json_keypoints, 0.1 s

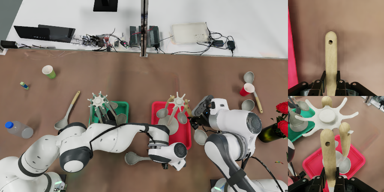R 338 -260 360, 34 35 -87, 76 -65 3, 21. L 169 -143 20, -1 14 -99, -100 -4 0, 21. Camera 25 -16 1267, 42 0 -91, 4 -100 2
{"right": {"points": [296.4, -302.2, 464.7, 322.2, -246.4, 359.6, 353.1, -273.1, 361.0]}, "left": {"points": [169.9, -159.4, 138.5, 148.6, -143.3, 19.7, 189.8, -141.7, 19.7]}}

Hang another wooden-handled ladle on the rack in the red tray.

{"right": {"points": [300.2, -300.1, 460.7, 333.5, -250.8, 356.0, 348.9, -264.1, 356.6]}, "left": {"points": [169.9, -159.4, 138.5, 159.2, -142.9, 19.7, 179.2, -142.1, 19.7]}}
